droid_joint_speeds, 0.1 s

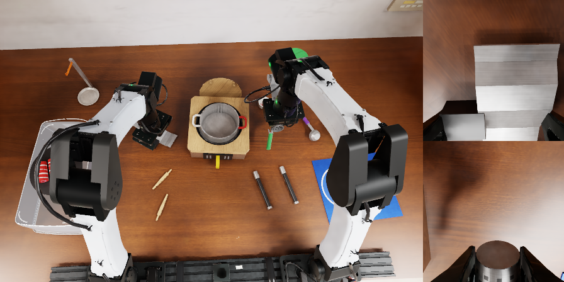R joints 10 121 98 -68 0 7, 397 -180 80, 0 0 -100, 6 -100 0, 35. L joints -9 123 86 -53 -1 -70, 394 185 16, 0 0 -100, 87 -50 0, 70. Camera 67 26 796, 36 -1 -93, -4 -100 0

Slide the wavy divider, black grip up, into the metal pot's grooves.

[0.00, 0.00, 0.00, 0.00, 0.00, 0.00, 1.00, 0.00, -0.01, -0.01, 0.01, 0.00, -0.01, 0.64]
